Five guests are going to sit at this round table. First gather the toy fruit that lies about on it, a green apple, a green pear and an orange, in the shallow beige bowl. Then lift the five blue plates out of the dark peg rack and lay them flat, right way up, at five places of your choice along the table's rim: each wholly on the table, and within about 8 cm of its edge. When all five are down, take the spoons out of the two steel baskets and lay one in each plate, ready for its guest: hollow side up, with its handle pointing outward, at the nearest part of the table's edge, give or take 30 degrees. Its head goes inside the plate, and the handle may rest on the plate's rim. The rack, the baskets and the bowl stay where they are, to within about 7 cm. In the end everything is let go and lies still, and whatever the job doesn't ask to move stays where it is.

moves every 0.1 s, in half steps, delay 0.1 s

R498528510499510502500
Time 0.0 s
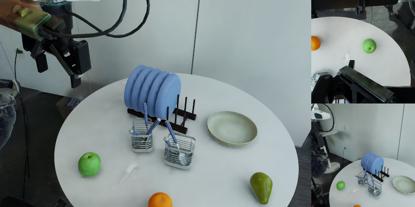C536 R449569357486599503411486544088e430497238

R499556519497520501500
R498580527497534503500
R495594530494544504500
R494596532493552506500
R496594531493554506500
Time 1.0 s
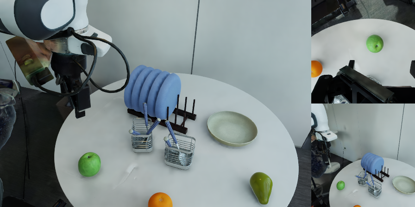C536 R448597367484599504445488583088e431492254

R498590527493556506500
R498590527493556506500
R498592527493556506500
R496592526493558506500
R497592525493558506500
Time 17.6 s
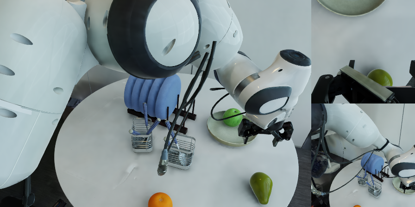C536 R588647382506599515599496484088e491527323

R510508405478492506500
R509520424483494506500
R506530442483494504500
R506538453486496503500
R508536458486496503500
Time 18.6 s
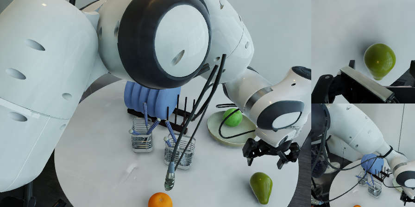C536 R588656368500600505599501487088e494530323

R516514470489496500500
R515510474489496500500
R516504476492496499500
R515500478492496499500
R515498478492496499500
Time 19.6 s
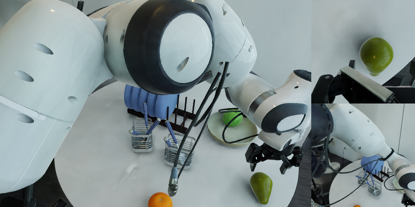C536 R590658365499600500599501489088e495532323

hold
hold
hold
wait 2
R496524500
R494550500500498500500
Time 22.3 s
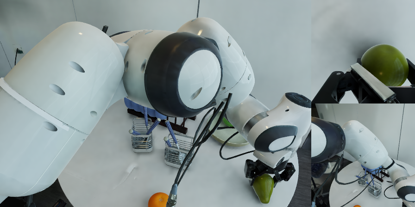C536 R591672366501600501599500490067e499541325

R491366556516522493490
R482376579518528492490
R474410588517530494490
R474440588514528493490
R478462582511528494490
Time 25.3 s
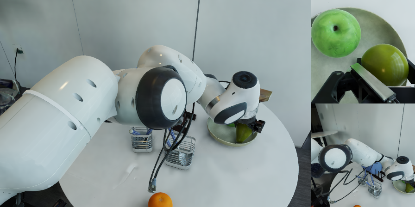C536 R595668427532588536579496439067e490566340

R490518504
R488518504
R487518501
R487518501
R487518501
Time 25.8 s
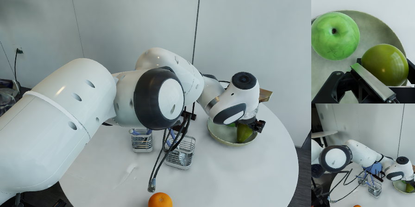C536 R595668427533587536579496439067e489568340

R487518501
R487518501496498500515
R487518501496498500515
R487518501496498500515
R487514501496496500508
R491502507
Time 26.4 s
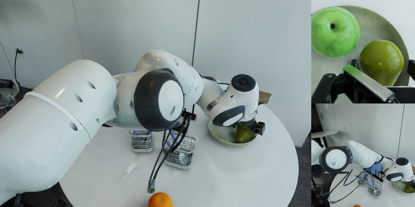C536 R594672426532588535579495439082e489568340

R494490510
R497486507
R499490504
R501496498
R500498496
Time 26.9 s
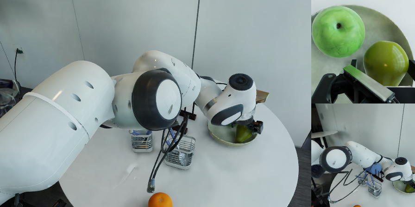C536 R594671428532588535580494440082e488569341

hold
R491478490
R482456480
R465420463497500501506
R448390447497498501506
R421386428491482501505
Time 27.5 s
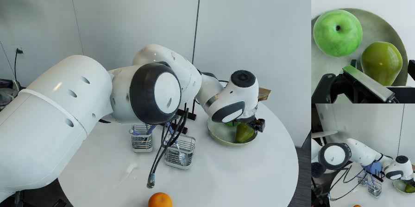C536 R594665427532588535580494441086e487563341

R399396408487470501500
R387424399484462502500
R383448400484460502500
R392464410487464501500
R396472414487464501500
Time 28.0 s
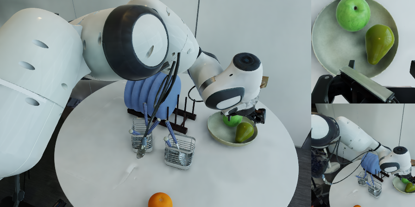C536 R581650414524591534591491459088e480537337

R400474415486464499500
R411474422486466497500
R411474422486464497500
R411474420486462497500
R418474425487464495500
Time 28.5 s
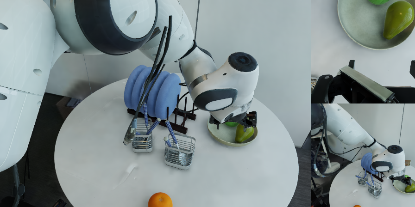C536 R569648403517593532597490478088e477524331

R417474422487464495500
R415474421485462494500
R420476425487464495500
R418478425487462495500
R417480422487460495500
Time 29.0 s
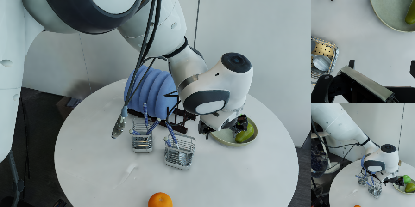C536 R554646391509596527599490503088e472513323

R424480427488462493500
R422480426488462493500
R420480425488462493500
R427480430488464493500
R427482428488462493500
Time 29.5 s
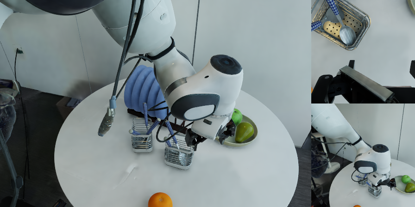C536 R541646379503598521596491526088e468505316

R429482425488460493500
R434484429490464492500
R432486428490462492500
R430488427490460492500
R434488433490462492500
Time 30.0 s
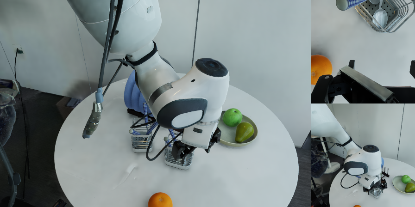C536 R530646369500599515589493545088e465500309

R434490433490462492500
R432494432490460492500
R437494436492462493500
R436502438492462493500
R439508442494462493500
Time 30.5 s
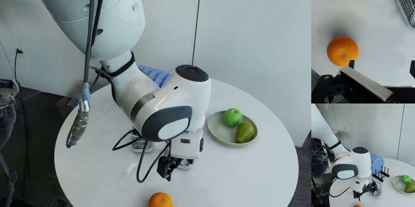C536 R516648355497600505575499566088e461496302

R444510446494464493500
R461504463498472493500
R473508476500478494500
R482512484500482494500
R487518489500484494500
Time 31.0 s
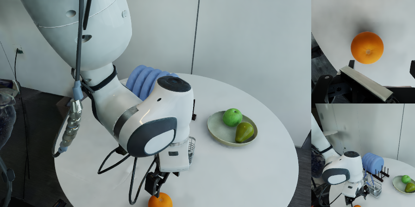C536 R508652347497600500564502577088e460495300

R490520494501486492500
R493522497503488493500
R496522499502490494500
R498520499502492494500
R503518499502492494500
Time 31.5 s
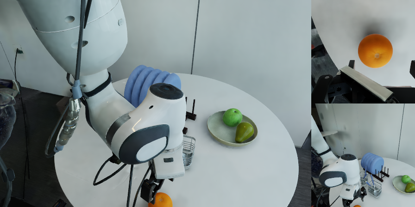C536 R505656345497600499560503580088e460496302

R503518497502492494500
R503514497502494494500
R506510500502494494500
R508504501502496494500
R509502504502498494500
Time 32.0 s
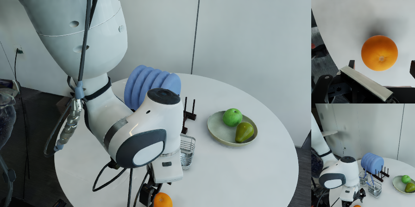C536 R504658344497600498558503582088e460497305

R509500506505498493500
R510500506505498493500
R507500503
hold
hold
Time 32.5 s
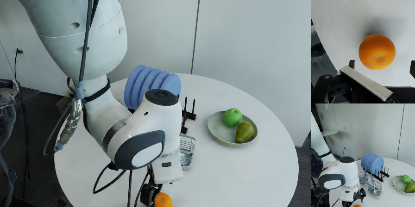C536 R505658345500600500557501582088e460497305

hold
hold
hold
R498524499
R500548500
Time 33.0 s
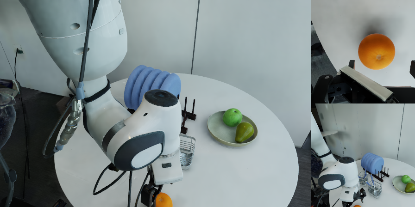C536 R505658345500600500557500582088e462498306

R500568500
R503580499
R505576504
R508568507
R510554513
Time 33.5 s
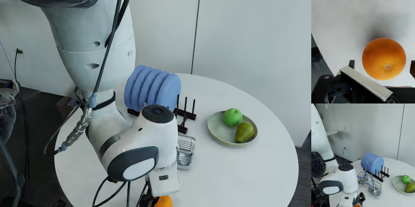C536 R504669343500600500556500583088e468503313

R510542513
R507526514
R506516511
R506508511
R504506510
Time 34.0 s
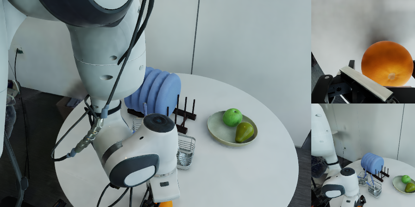C536 R505674343500600500556500583088e472508317

R504504510
R504504510
R503506508499500502460
R502506505499500502460
R499504502499500502460
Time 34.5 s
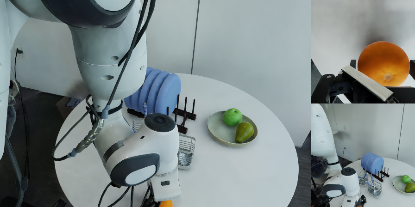C536 R505674345501600500557500582075e472508317

R498502499499500502460
R496476499497500501460
R496448499497500501460
R512408507499494502460
R524374520503490499490
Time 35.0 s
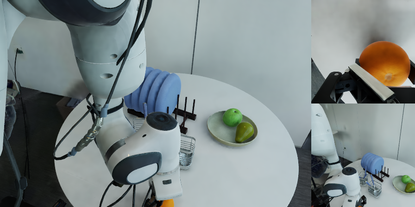C536 R507673344501600499556501583071e470507317

R549364539505482498490
R564370551506478496490
R567398552504478495490
R567426552501480496490
R564448549501480496490
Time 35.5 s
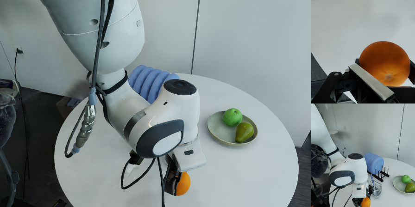C536 R521652354504600503545496589071e463499307

R542468534499484497490
R547478534499484497490
R556484537498482495490
R570484547498480495490
R553490536497484497490
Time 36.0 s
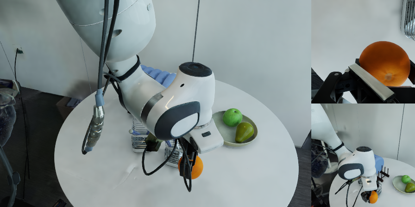C536 R530647363506600506535492593071e465499308

R554492543497484497490
R556494550498482495490
R564494560498480495490
R549496545497484497490
R552500548497484497490
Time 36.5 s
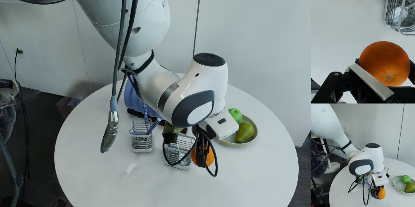C536 R541645372509599507525491596071e468503312

R553502555499482497490
R560500567500480496490
R547500551499486497490
R547504555499486497490
R549506562500484496490
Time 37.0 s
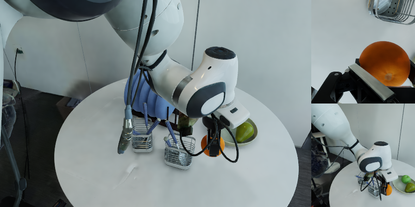C536 R549645381510599509516490598071e472508317

R555506573500480496490
R543506556499486497490
R544510558499486497490
R545510565500484496490
R552512576500480496490
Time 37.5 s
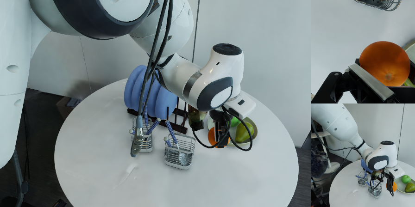C536 R557647394512599511505488599071e477515323

R539508559499486497490
R540512561500484496490
R542516568500484496490
R546518580498480495490e526568538
R536514562498486495490
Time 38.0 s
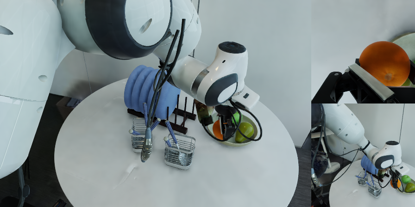C536 R564649406513598514495486599071e482524328

R536520566498484495490
R534526572500482496490
R538528584500480494490
R538544584500480494490
R536556579500482494490
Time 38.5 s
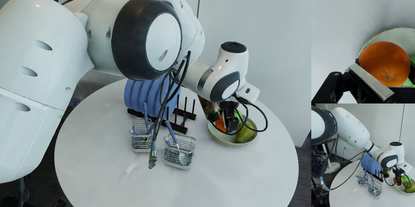C536 R568653417514598517485485598071e485534333

R532562571498484493490
R526550553498486495490
R520546536498490495490
R515540521497494497490
R513536511
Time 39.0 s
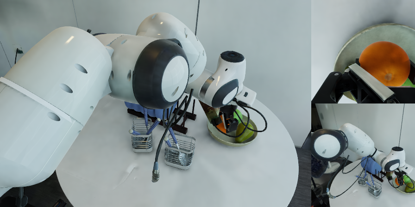C536 R572665427514597519477484596071e489550337

R510530508
R506524507
R504518506
R502516505
R502514505
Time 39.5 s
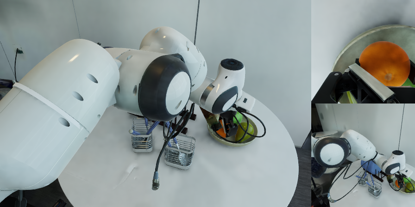C536 R573671428514597519477485596071e491556337

R503514503
R503512503
R503506503
R501506503
R500506500
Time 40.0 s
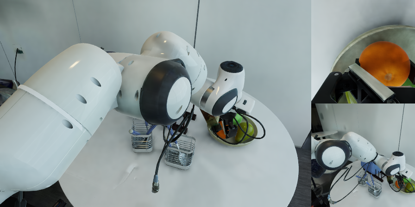C536 R573672428514597519477484596071e491558338

R500506500
R498506499
R498506499
R498506499
R499506497
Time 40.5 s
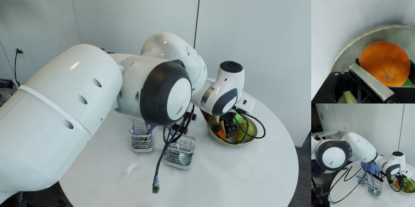C536 R573672429515597519476485596071e491558338

R499506497
R499504497
R499504497
R499504497
R497504497500502500515
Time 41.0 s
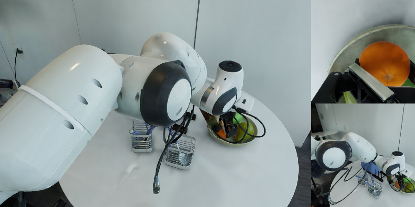C536 R573672429515597518475486596071e491559338

R497504497500502500515
R497504497500502500515
R499500497500500500509
R503490503
R504482506
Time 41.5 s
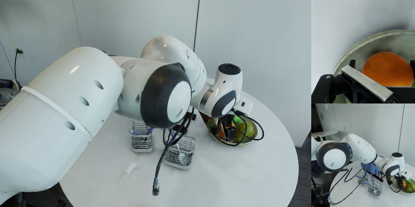C536 R572675428514597517476487596086e491560338

R504482506
R503486503
R502488501
R501492498
R499496497
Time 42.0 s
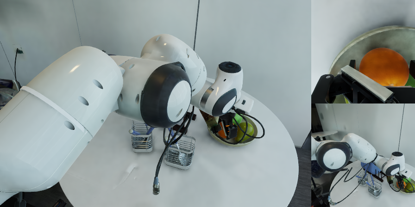C536 R573673429515597518476486596086e491559338

R495476491
R488456487
R479416481498500499460
R471384476496498499460
R450366485490494487460
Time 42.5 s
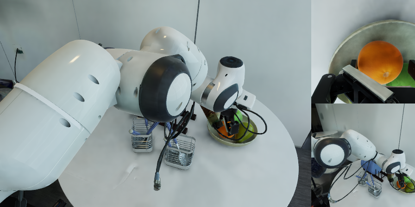C536 R574666429516597519475485596078e490554337

R434360493484488476460
R417368504478486468468
R407380513476484463478
R405392518475484460488
R408398522475484460500
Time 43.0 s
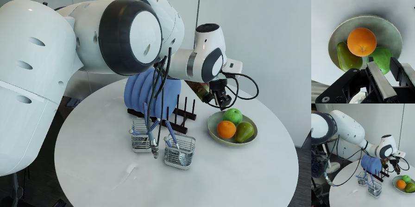C536 R562639434534593512463502593030e474534339

R407404523473484459500
R407408528474484457500
R403412533476484458500
R399418538476484458500
R404430535479484461500
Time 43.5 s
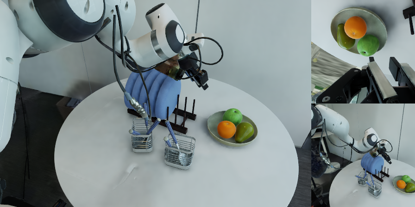C536 R545624442555583504456525586030e455528341

R411440534480486464500
R423448532483488467500
R425458531483488467500
R426462535484488466500
R424466541485488466500
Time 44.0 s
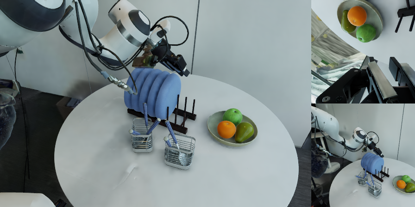C536 R527614448571570501454546576030e439528342

R420472546486488464500
R416472550486486464500
R416474550486486464500
R413478552486486464500
R410482553487486463500
